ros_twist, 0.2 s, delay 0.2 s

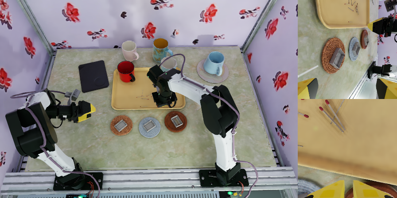R 339 -65 56, 10 3 -99, 26 -97 0, 9. L 269 262 117, 19 -86 -47, -6 -49 87, 68. Camera -158 16 955, 51 -1 -86, -2 -100 0

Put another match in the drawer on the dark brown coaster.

right_twist: {linear: {x: 0.079, y: 0.063, z: -0.006}, angular: {x: 0.04, y: -0.16, z: -0.21}}
right_gripper: {position: 0.021}
left_twist: {linear: {x: 0.000, y: 0.000, z: 0.000}, angular: {x: 0.00, y: 0.00, z: 0.00}}
left_gripper: {position: 0.068}
